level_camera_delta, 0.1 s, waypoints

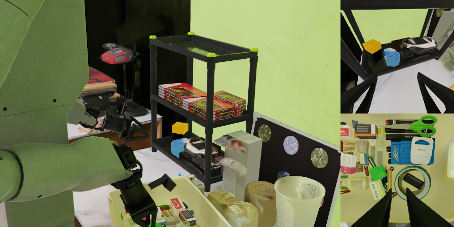R -56 649 962, 31 94 12, 37 0 -93, 29. L -96 607 1501, 93 34 17, 18 -2 -98, 79. Camera 743, 0 34 94, 100 0 0

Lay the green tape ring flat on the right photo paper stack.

R502522504502500498501 L440450460502504488488
